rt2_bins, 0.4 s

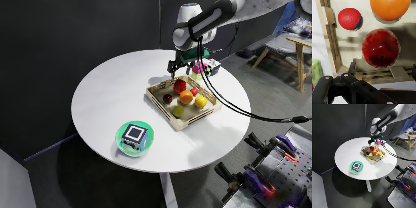R 721 -68 103, 0 -1 -100, 24 97 -1, 88. Camera 217 494 622, 56 -44 -70, -61 -79 1

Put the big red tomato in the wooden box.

0 128 128 144 128 128 128 1
